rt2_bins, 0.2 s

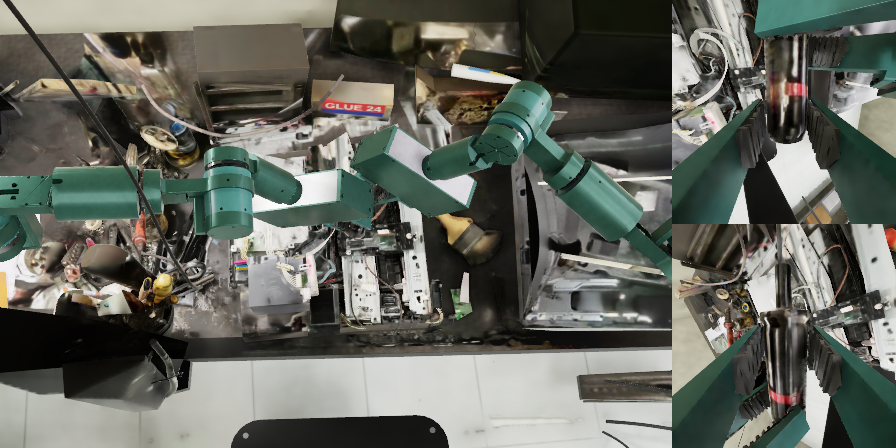R 479 -45 265, 18 50 -85, -33 -78 -53, 38. L 424 -23 277, 6 -51 -86, -11 -86 50, 33. Camera 33 14 1331, 34 -1 -94, -3 -100 0

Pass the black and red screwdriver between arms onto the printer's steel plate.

0 128 128 128 128 128 128 255 128 125 131 127 128 128 255
